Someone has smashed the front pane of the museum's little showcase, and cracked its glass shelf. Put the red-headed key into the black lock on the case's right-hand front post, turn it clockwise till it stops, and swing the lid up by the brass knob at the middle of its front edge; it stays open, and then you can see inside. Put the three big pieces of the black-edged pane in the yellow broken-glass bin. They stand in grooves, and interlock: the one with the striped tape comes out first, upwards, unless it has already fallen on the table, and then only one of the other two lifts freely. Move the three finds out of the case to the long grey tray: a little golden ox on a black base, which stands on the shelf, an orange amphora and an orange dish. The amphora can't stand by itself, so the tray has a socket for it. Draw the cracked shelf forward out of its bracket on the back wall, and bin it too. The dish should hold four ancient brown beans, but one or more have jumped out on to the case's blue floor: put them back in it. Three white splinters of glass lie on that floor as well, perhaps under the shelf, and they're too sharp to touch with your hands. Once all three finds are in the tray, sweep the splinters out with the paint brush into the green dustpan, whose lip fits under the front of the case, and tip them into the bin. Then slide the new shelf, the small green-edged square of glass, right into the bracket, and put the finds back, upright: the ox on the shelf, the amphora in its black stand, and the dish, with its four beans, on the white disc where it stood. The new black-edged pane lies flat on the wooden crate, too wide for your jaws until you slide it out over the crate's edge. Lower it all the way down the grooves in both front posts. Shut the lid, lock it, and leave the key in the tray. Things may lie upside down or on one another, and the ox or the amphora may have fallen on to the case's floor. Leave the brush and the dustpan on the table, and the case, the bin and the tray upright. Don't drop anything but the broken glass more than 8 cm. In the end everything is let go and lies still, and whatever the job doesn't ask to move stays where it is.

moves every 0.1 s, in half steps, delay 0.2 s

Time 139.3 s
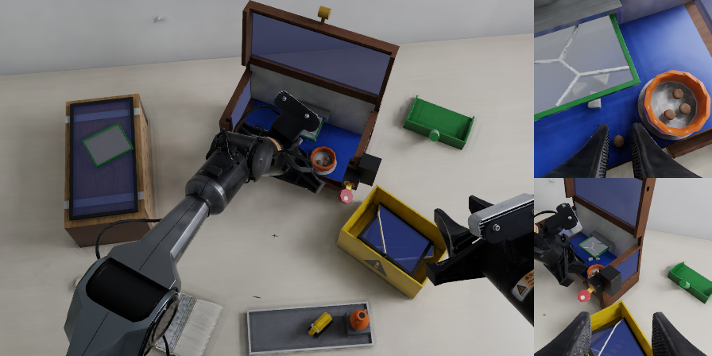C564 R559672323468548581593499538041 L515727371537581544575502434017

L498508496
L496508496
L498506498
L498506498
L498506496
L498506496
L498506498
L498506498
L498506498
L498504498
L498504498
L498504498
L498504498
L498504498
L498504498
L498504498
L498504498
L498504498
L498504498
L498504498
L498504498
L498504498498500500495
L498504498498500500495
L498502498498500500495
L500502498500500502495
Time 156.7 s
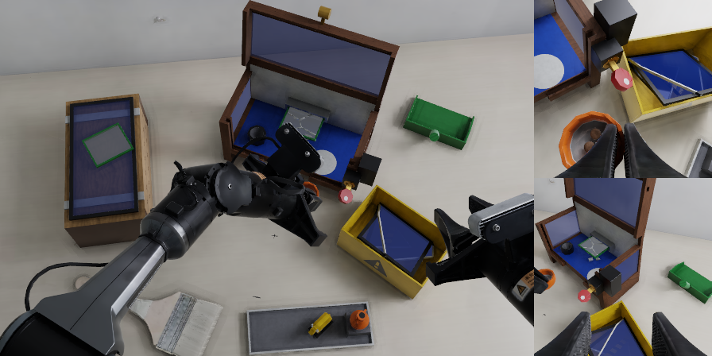C564 R559672323468548581593499538041 L520704337558576529558486420006

L491532437500480498495
L488534438500480498495
L484536440502480500495
L480536442504482500495
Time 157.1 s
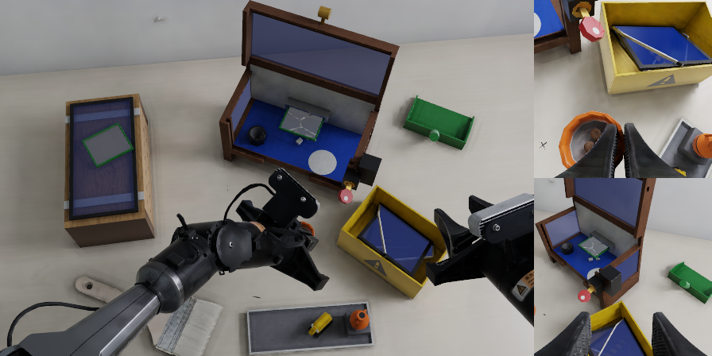C564 R559672323468548581593499538041 L518710324555577533566485426006

L480538444504482502495
L478540445508484503495
L477538449510486505495
L477534455512490505495
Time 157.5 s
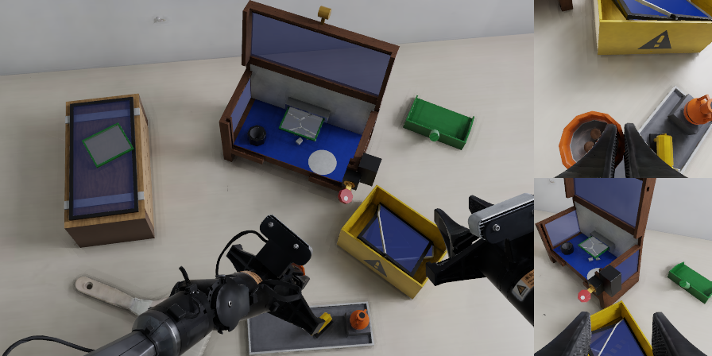C564 R559672323468548581593499538041 L515717312550578538572487431006

L481526468510492505495
L488520477510492503495
L492516483508494503495
L493514487508494503495
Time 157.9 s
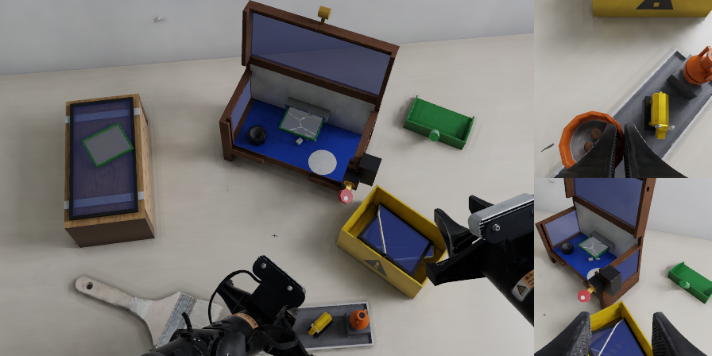C564 R559672323468548581593499538041 L512724304545578543574494433006

L495514489508496503495
L495512493508496503495
L495512493506496503495
L494514495506496503495
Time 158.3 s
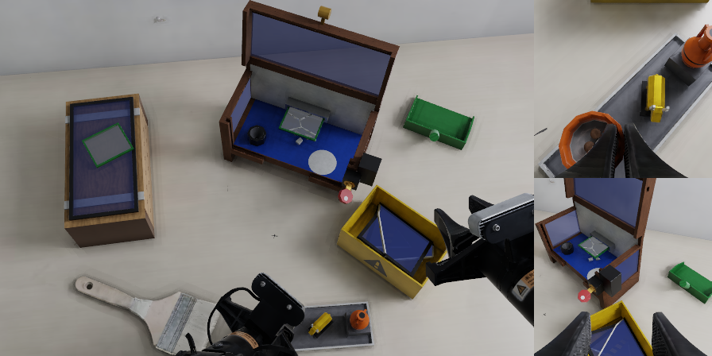C564 R559672323468548581593499538041 L511726300543578546575497434006

L494514495504496502495
L494516495
L496512500
L496508504
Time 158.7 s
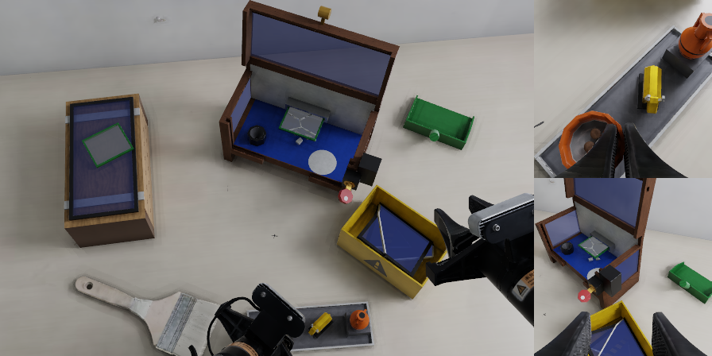C564 R559672323468548581593499538041 L511727298542577548575500434006

L497506506
L497506506
L497506506
L497506506
L498504504
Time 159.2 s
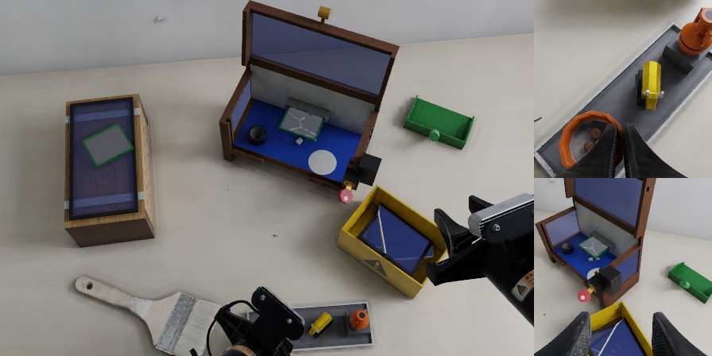C564 R559672323468548581593499538041 L510728298542577548576500434006

L498502502
hold
hold
hold
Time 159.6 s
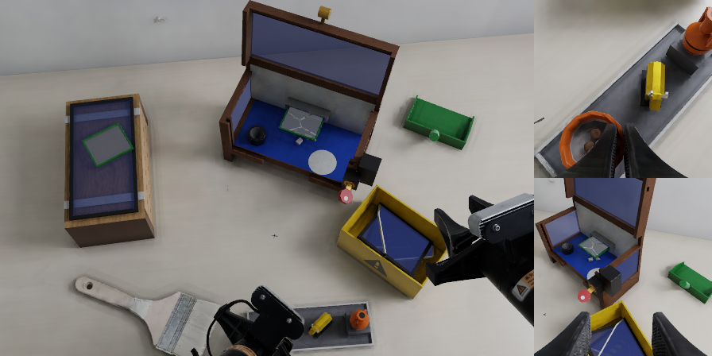C564 R559672323468548581593499538041 L510728298541577549576501435006

L500512500
L500520500
L500524500502500500495
L502520500
L502516500
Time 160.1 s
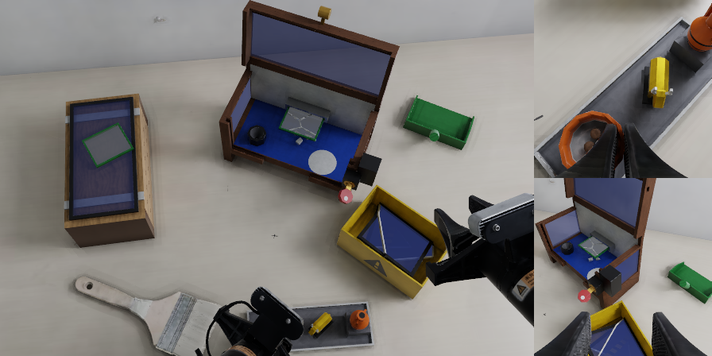C564 R559672323468548581593499538041 L510731298541577549576501435006

L502514500
L502514500
L502516500
L502510500
